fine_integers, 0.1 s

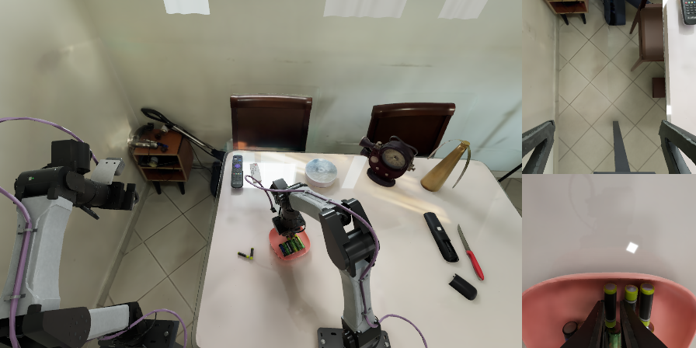R 337 -130 23, 0 0 -100, 42 -91 0, 13. L 277 356 305, 48 1 -88, -1 -100 -2, 90. Camera -109 -49 885, 64 2 -76, 4 -100 0
33710,-12974,2335,30637,6780,34,1264,27701,35606,30520,-30290,256,-7816,8956

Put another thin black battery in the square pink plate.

34053,-13231,3225,30648,6797,324,1288,27687,35620,30520,-30292,246,-7814,8960
